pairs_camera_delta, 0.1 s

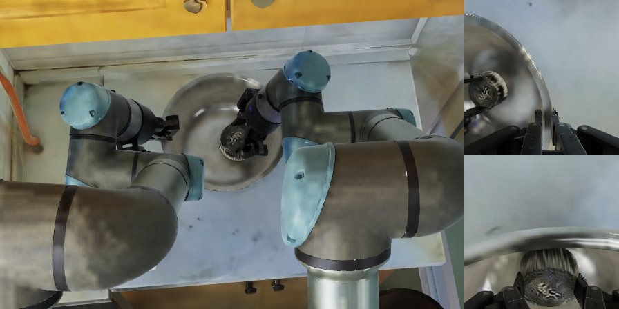R 14 -33 1539, -37 35 86, 11 94 -33, 57. L -134 -39 1478, 32 13 94, -94 18 30, 12. Camera 1465, 0 -34 -94

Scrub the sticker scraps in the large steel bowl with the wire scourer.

R: position x=-44 y=+7 z=-1 rotation rx=-0.3 ry=+0.2 rz=+0.0 grip=-40 | L: position x=+0 y=+0 z=+0 rotation rx=-0.1 ry=+0.0 rz=+0.0 grip=-11
